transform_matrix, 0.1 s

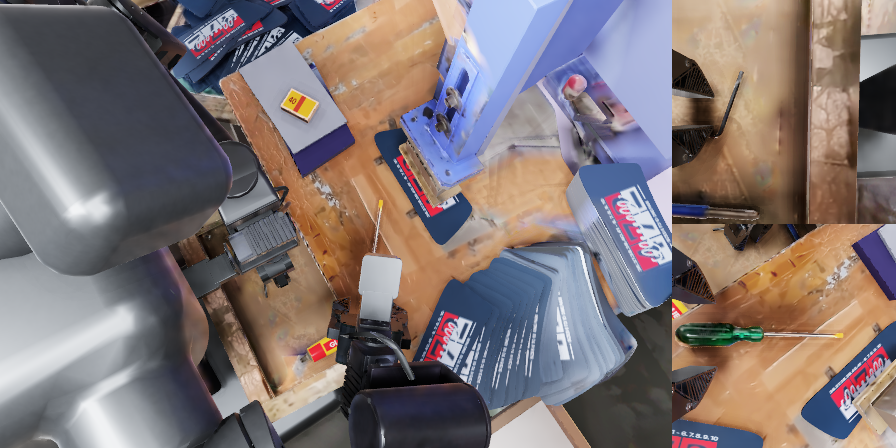R 226 -142 60, 26 32 -91, 77 -63 0, 57. L 137 14 -90, 0 1 -100, 7 100 1, 25. Camera 135 -197 957, 13 21 -97, 85 -52 0
right matrix: 0.578 0.774 0.258 0.226 0.707 -0.633 0.315 -0.142 0.407 0.001 -0.913 0.060; gripper: 0.057
left matrix: -0.998 0.066 -0.001 0.137 0.066 0.998 0.013 0.014 0.002 0.013 -1.000 -0.090; gripper: 0.025

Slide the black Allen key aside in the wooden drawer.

right matrix: 0.578 0.774 0.259 0.226 0.707 -0.633 0.315 -0.142 0.408 0.001 -0.913 0.060
left matrix: -0.998 0.067 -0.002 0.136 0.067 0.998 0.009 0.012 0.002 0.009 -1.000 -0.094
